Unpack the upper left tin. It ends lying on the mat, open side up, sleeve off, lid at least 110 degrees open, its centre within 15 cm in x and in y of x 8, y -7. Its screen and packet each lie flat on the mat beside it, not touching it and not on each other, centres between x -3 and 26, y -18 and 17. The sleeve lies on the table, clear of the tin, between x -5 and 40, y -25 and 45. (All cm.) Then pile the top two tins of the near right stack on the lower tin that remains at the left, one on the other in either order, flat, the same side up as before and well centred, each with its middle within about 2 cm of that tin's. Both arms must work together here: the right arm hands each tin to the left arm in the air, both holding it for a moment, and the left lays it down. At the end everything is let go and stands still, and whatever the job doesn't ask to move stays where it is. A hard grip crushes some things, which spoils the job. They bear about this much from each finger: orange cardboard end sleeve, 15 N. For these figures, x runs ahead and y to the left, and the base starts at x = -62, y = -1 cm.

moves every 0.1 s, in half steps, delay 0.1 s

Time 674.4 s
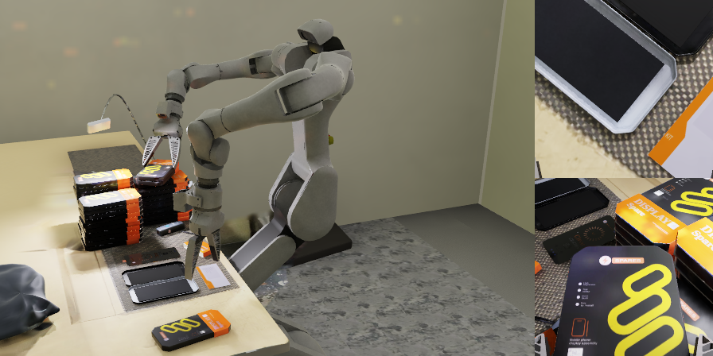C520 R408677759485572432402499521097e503613837 L454703624490600500539503592117e515567592 E500530

R502502501500500500491 L468462408502432511500
R502502501500502500491 L471462407500432511500
R502502501500500500491 L473460408501432509500
L472460410503434510500
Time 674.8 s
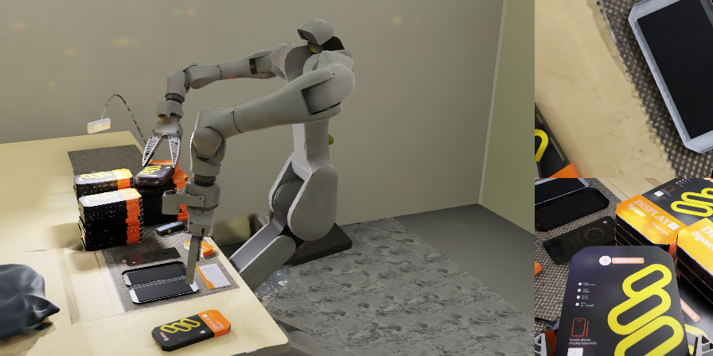C520 R408677759485572432402499521097e503613837 L449696607485599496492503600117e524566589 E500530

L472462410500434511500
L480470429499448508500
L486478450500464506500
L492488474501482503500
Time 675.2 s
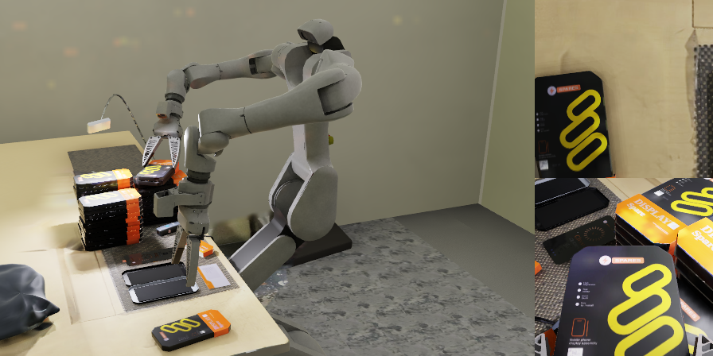C520 R408677759485572432402499521097e502613837 L445691594482598491457500590117e530566588 E500530

L498496489500494500500
hold
hold
hold
